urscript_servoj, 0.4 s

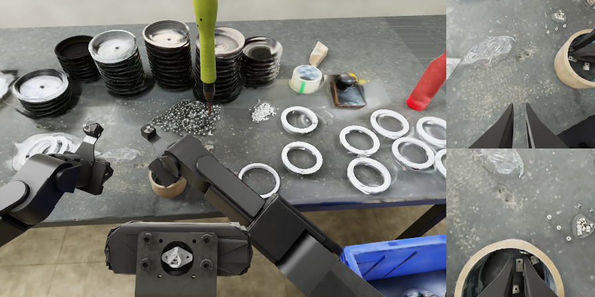R joints -37 -2 51 -83 -27 -4 76, 458 127 36, 34 41 -85, 77 -64 0, 10. L joints 30 -56 -47 122 55 32 -59, 409 247 94, 58 -20 -79, -33 -94 0, 12. Camera 22 -28 665, 63 1 -78, 3 -100 0
servoj([-0.6511, -0.0336, 0.8819, -1.4473, -0.4681, -0.0709, 1.3266]) # right
rq_move(229) # right
servoj([0.5195, -0.9780, -0.8173, 2.1266, 0.9675, 0.5524, -1.0320]) # left
rq_move(225) # left

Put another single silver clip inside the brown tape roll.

servoj([-0.6660, -0.0005, 0.8836, -1.6212, -0.4567, -0.2153, 1.4707]) # right
rq_move(225) # right
rq_move(223) # left
